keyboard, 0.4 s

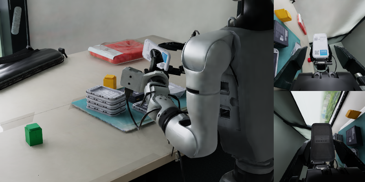R 65 411 1306, -98 -16 7, -14 97 20, 59. L 40 416 1252, -10 -19 98, 17 -97 -17, 72. Camera 550, 0 37 93, 100 0 0

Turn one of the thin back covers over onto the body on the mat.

R> a1 s1 x11
